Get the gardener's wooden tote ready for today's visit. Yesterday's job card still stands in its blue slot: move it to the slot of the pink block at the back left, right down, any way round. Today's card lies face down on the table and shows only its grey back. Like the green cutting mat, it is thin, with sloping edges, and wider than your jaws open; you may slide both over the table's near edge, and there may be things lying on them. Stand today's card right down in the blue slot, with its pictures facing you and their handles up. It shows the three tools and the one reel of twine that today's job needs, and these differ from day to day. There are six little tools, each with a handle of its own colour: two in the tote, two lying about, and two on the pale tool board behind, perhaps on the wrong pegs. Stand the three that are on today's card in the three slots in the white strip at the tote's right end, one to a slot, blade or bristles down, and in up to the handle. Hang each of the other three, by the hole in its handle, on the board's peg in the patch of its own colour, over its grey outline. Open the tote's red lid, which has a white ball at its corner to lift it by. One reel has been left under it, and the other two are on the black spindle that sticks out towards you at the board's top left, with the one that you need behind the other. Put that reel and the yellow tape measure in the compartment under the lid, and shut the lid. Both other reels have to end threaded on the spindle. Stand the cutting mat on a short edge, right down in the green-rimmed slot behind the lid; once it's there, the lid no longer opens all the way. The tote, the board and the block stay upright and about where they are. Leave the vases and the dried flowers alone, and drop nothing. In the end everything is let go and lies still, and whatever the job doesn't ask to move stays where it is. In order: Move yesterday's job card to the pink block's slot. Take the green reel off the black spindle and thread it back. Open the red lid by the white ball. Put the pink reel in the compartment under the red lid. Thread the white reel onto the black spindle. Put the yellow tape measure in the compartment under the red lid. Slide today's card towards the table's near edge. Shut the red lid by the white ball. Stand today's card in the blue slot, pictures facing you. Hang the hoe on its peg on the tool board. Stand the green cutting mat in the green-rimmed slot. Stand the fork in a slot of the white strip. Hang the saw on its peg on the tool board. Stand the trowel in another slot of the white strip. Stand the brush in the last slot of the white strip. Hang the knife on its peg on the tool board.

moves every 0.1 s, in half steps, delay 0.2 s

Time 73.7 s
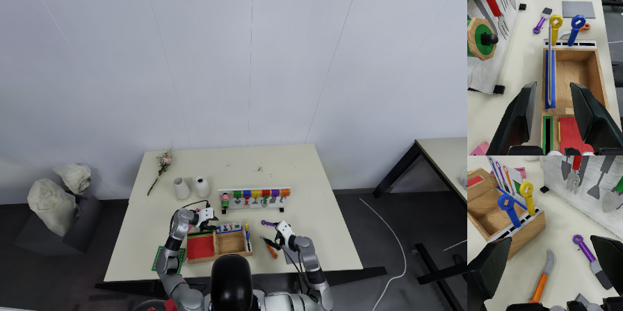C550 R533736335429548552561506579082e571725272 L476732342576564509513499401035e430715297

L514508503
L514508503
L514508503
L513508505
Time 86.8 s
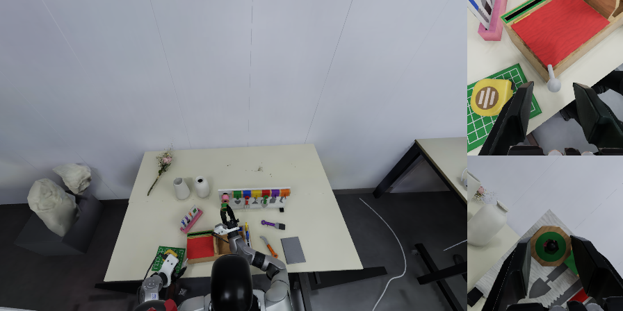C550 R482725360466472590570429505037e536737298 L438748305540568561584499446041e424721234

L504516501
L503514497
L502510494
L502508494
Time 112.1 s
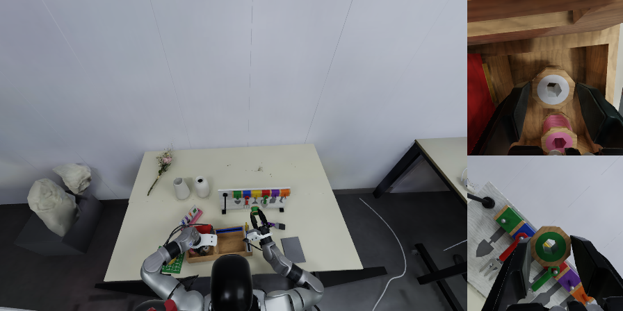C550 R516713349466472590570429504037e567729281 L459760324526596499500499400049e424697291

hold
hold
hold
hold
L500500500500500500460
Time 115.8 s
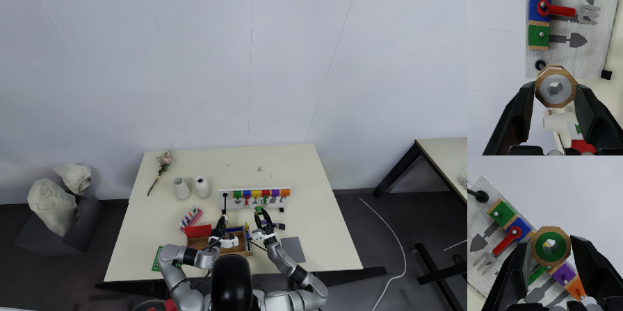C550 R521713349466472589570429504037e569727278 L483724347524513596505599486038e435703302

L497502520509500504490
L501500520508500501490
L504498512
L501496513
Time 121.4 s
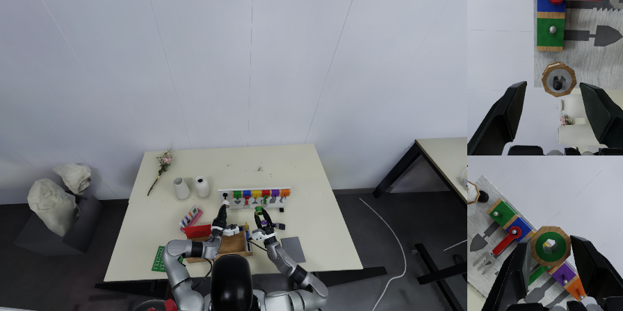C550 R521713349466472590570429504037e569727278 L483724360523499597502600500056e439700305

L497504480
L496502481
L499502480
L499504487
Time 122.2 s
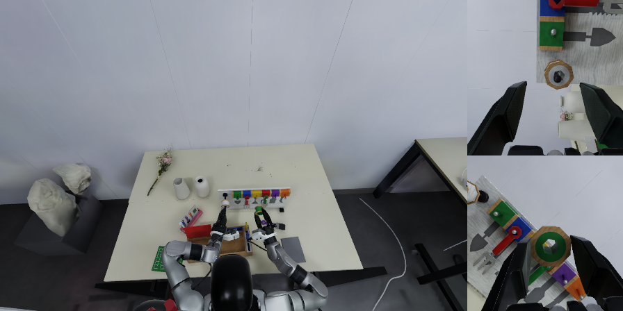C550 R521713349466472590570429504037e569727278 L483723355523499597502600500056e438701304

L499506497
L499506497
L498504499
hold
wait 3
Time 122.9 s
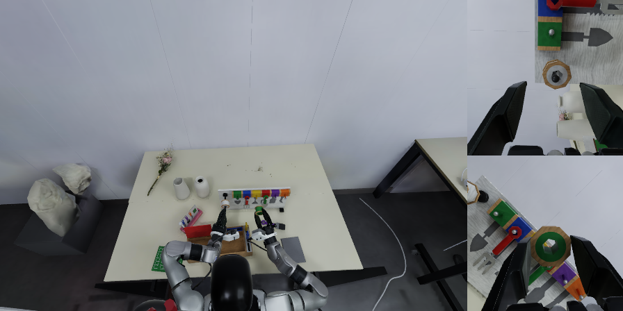C550 R521713349466472590570429504037e569727278 L483724355523500597502600499056e438702304

Le490526494
Le483556489
L504482501509502499500e481574482
L503472503511502500500e486574480
L501476503509500499500e490576475
L495482502506496496500
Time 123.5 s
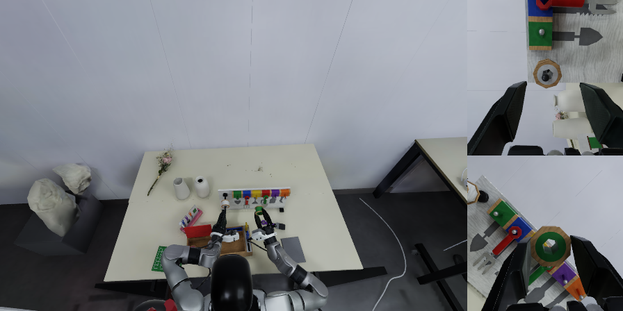C550 R521713349466472590570429504037e569727278 L483726354524504597500600496056e436709303

L487488501504492495500
L484504498497492497500
L487518495492494499500
L493514497492498499500
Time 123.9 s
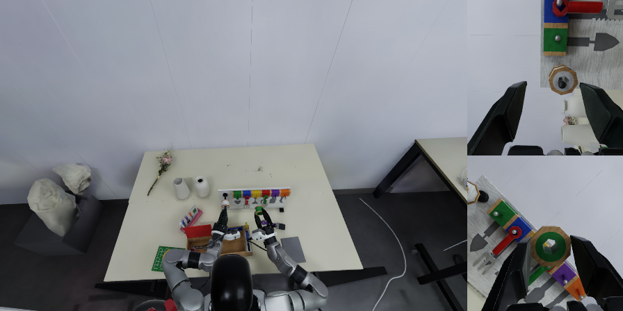C550 R521713349466472590570429504037e569727278 L484722355525497597501600502056e436716301

L496506499
hold
hold
hold
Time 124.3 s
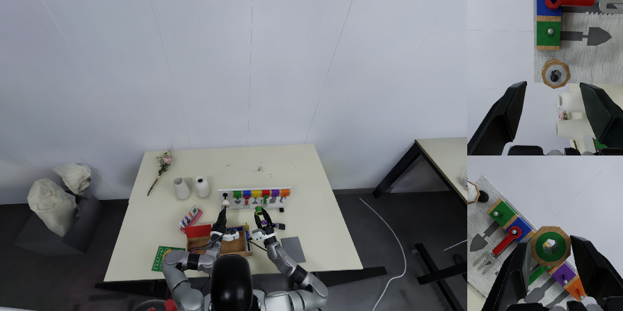C550 R521713349466472590570429504037e569727278 L483724355523501597501600499056e435717300

hold
hold
L482484497489500489520
L464466494478500479520
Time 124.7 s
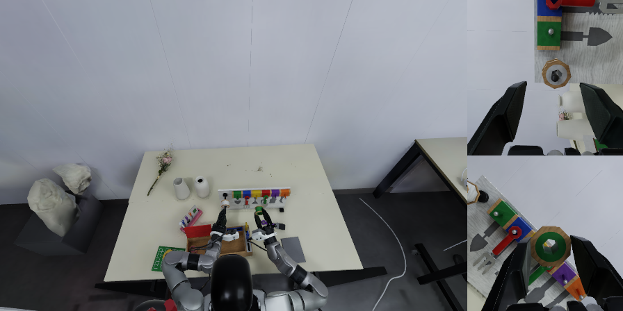C550 R521713349466472590570429504037e569727278 L483724354523501597501600499056e434717299

L455460489469500469511
L456460487466500465500
R470502495 L458466486470500467500
R440504490500496500490 L460470487475500471500
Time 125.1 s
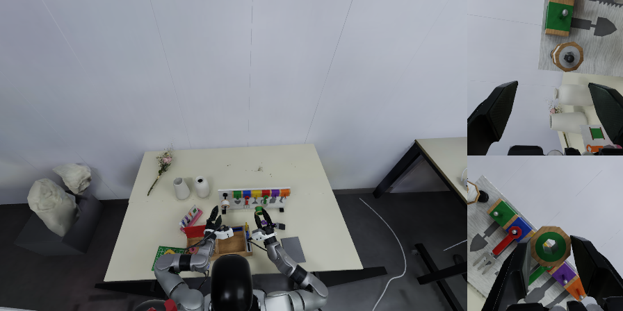C550 R521713349466472590570429504037e569727278 L476719354522510597513598487076e429715295

R424506486 L466478487477500476500
R422510485 L464482488477498476500
R420514484 L460486487476496478500
R422514485501498496490 L460490487476494478500
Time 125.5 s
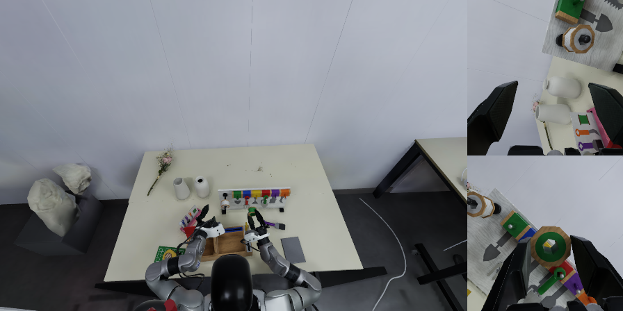C550 R512714348464472589571430506037e564731283 L468715351523522595529592472076e423713288

R425522488501500492490 L456492485476494478500
R424526490502502490490 L455500485474494477500
R428530493502504490490 L455500485476494480500
R429536494502504488490 L455502483476494478500
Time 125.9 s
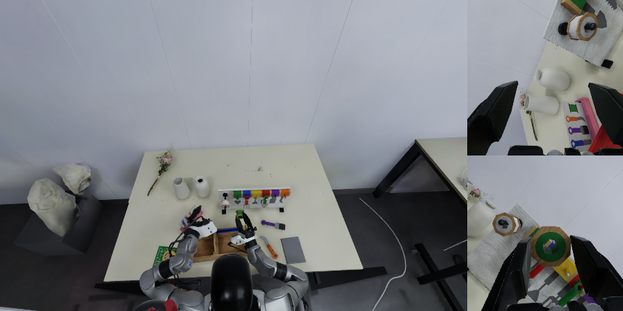C550 R498716346463472589570429507037e554736289 L461714349523532592541583461076e420712283

R432542499503506486490 L450506479474492477500e483482455
R436538499502504488490 L454506480476492480500e484482457
R461522513503502493490 L450510474474492479500
R482506525504502495490 L445520470469492475500
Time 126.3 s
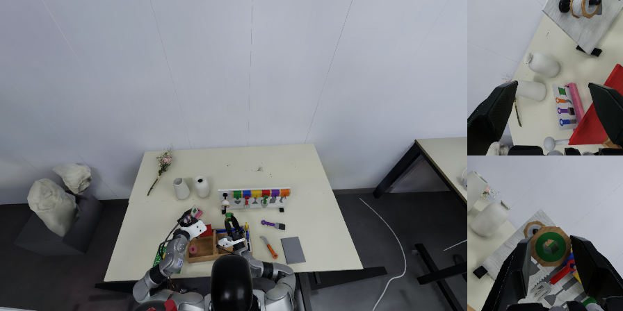C550 R486723346464475590566425506037e544739293 L452715345522543588551571452076e417711276

R490494520 L455512478478492481500
R492492516 L457508477482494480500
R489492511 L451522470478492481500
R490492509 L453524473479492483500
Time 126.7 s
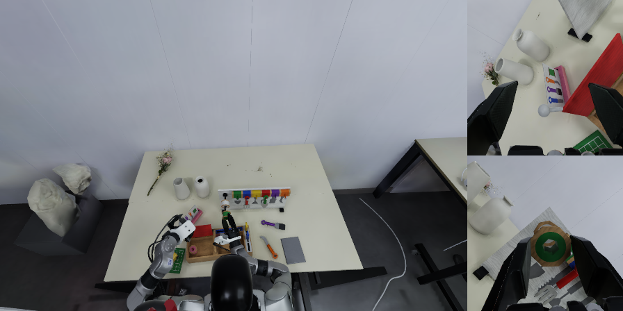C550 R484726350465476591564423504037e540739295 L443719341523554581561556445076e415709269

R490492503 L452518475482492485500
R490492498 L450530468478492485500
R488490498 L448534467478490485500
R488490498 L453534467480492486500
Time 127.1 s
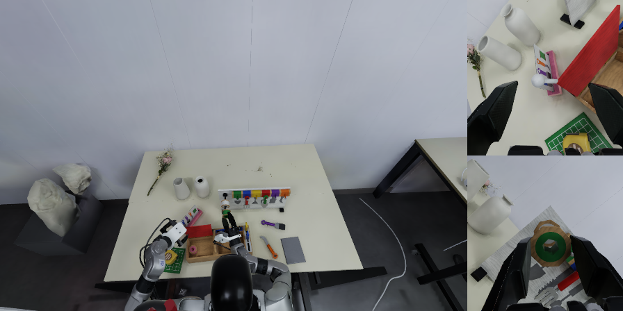C550 R484726352465476591564423504037e540739295 L435725335526563573569541440076e414711263

R489490496 L454540463478492485500
R493494497 L451546460476492484500
R495496496 L454548459478492485500
R497496497 L457552456478492485500
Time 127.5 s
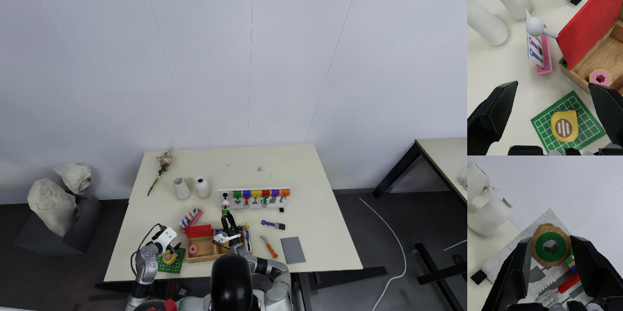C550 R483725352465475590564423504037e539738296 L427733328528571565575526439076e415713258

L463550458480492486500
L473536470485496490500
L480530475488496491500
L484530475488496491500
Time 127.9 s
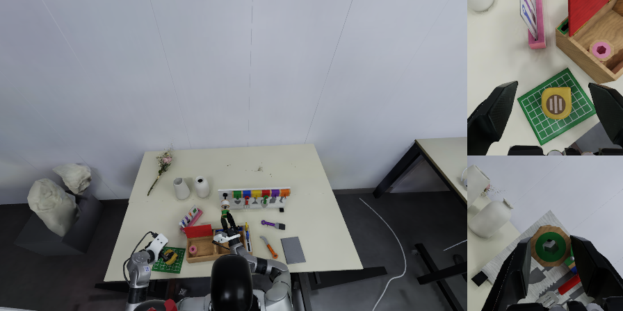C550 R482725351464475590564423504037e539738296 L419741321530577557580512441076e415715254

L485532473488496491500
L487528478490498492500
L490524481491498495500
L494520483491498495500
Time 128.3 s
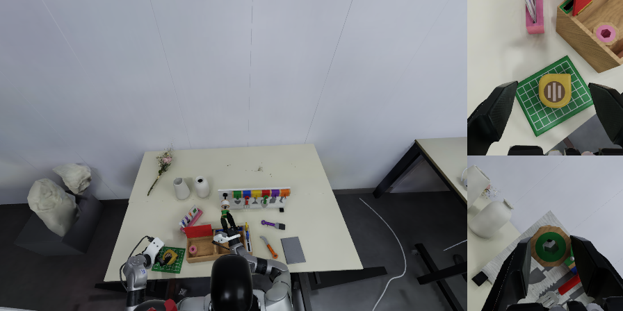C550 R482725351464475590564423504037e539738296 L416746317532578554582506442076e416716252

L498518484493498495500
L497518486494498493500
L497518486494500493500
L495518485493500495500
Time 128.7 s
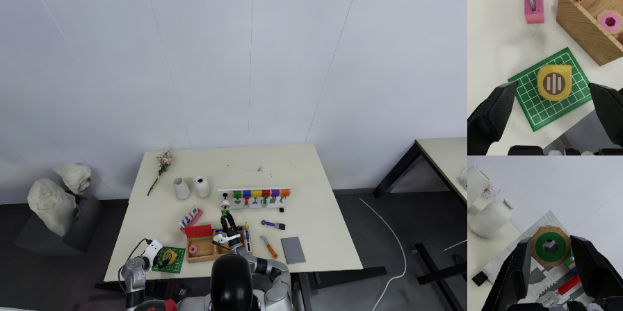C550 R482725351464475590564423504037e539738296 L414749315532579552582503443076e416716251

L498512489495500496500
L501508492
L502504494
L502504494
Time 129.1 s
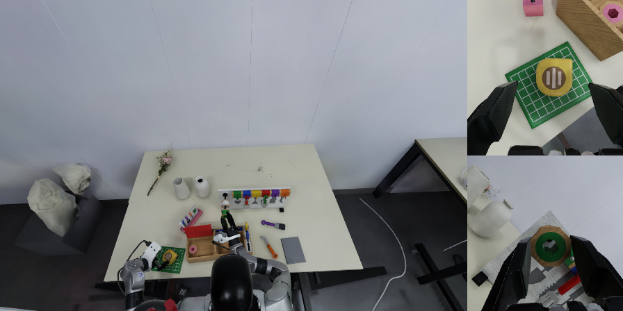C550 R482725351464475590564423504037e539738296 L413751314533580550583501444076e416717250

L502504494
L503504497
L503502497
hold
hold
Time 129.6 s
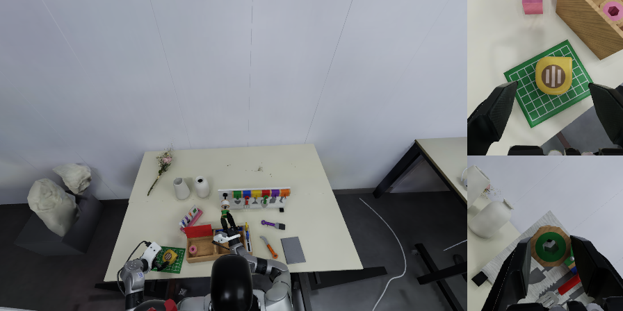C550 R482725351464475590564423504037e539738296 L413751313533580550583500444076e416717250

hold
hold
hold
hold
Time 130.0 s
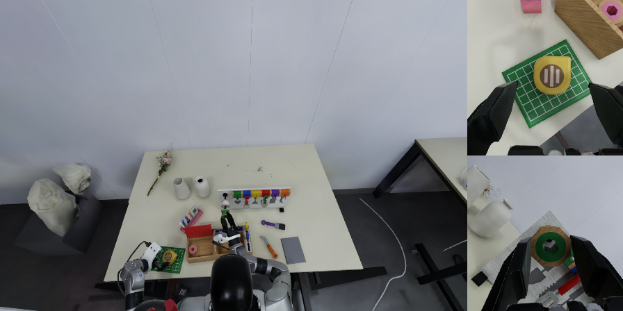C550 R482725351464475590564423504037e539738296 L413751313534580549583499444076e416717250

R499500504 L504520506
R498500506502498501490 L508540512498498499500
R499502508 L513556516
R500502511 L512560513
R502502511 L507546509
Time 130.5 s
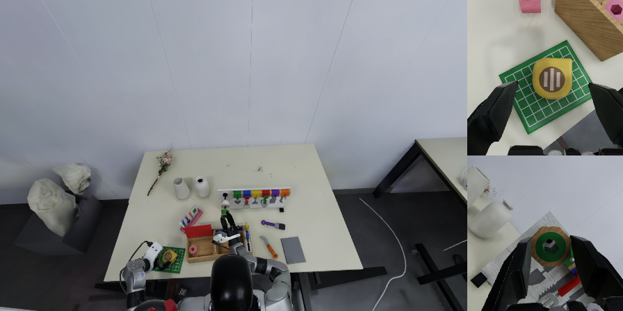C550 R482725351464474589564423504037e539738296 L415755315535580550583499444076e416718251

R501502513 L502532505
R501502513 L501516503
R501504513 L499508502
R501504509 L499504502501500503460
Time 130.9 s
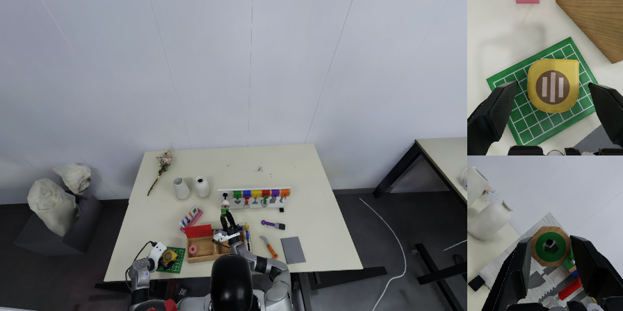C550 R482724353463473589564423503037e539738296 L416761316535580549583498444076e417721253

R502504507 L499504502501500503460
R500504504 L499502502501500503460
R500504504 L502502501500500500460
R501504503 L502502501500500500460
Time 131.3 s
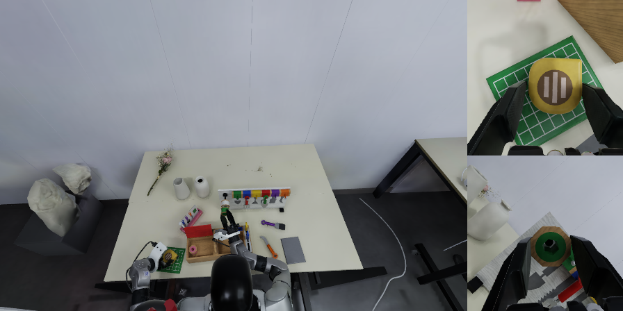C550 R482724354463473589564423503037e539738297 L416762317534580549583498445056e417722253

R501504503 L501502498500500500460
L501488498
L501476498
L500468500
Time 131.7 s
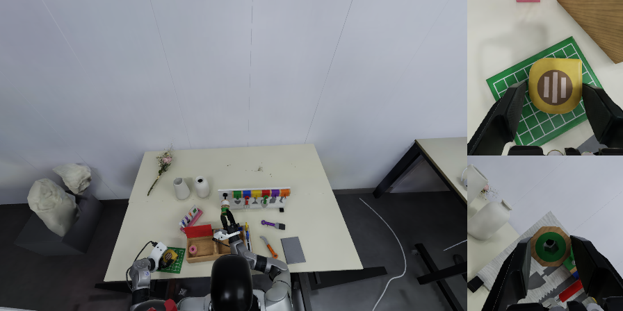C550 R482725354463474589564423504037e539737297 L416762317534580549583499444056e417722253

L500470506
L502472507
L500476504
L500472504
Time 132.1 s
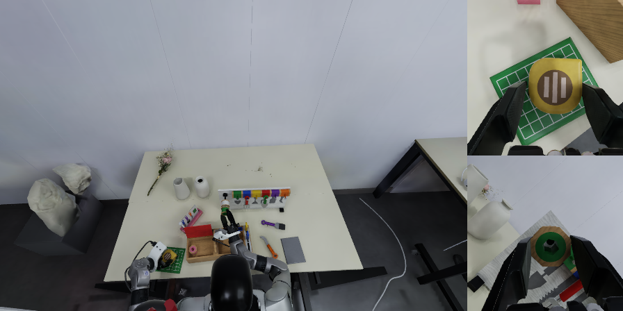C550 R482725354464474589564424504037e539737297 L416759316533581548583498445056e417720252

L500472504
L502472505
L502474505
L502480505
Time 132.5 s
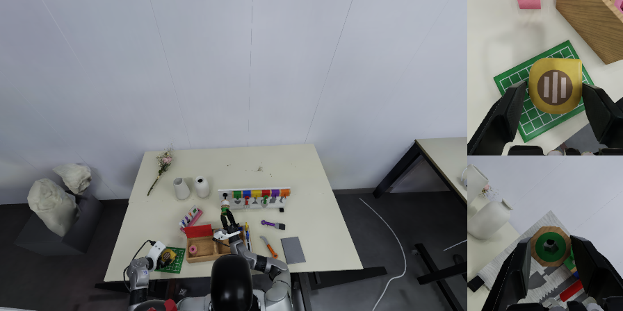C550 R482725354463474589564424504037e539737297 L416757316533581548583498445056e416719252

L500486504
L500488504
L500488504
L500490504
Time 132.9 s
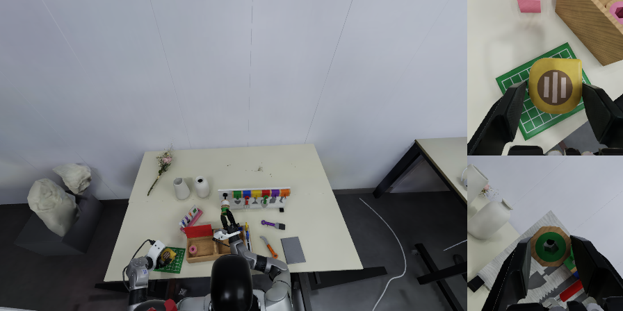C550 R482725354463474589564424504037e539737297 L416755316534581548583498445056e416718252

L500490504
L501492503
L499496502
hold
hold
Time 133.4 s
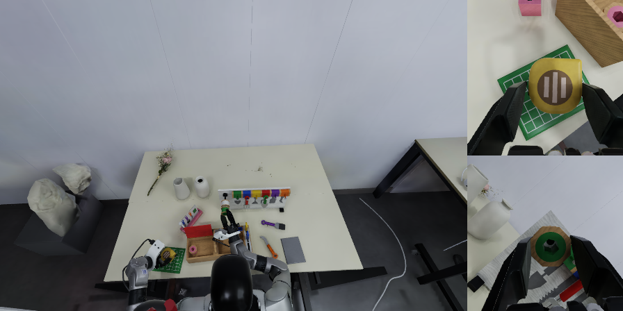C550 R482725354463474589564424504037e539737297 L416754316534580549583499445056e416718252

hold
R500500504
R500500511
R498500521
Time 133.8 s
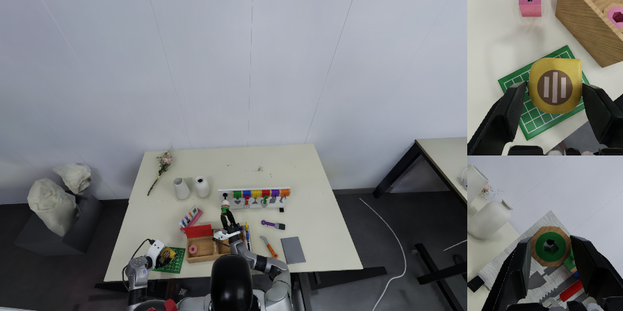C550 R482725354464474589564424504037e539737297 L416754316534580549583499445056e416718252

R499500530
R499500530 L521480512496512500490
R498500527 L540460524491522501490
R498502523 L548454525489526500490
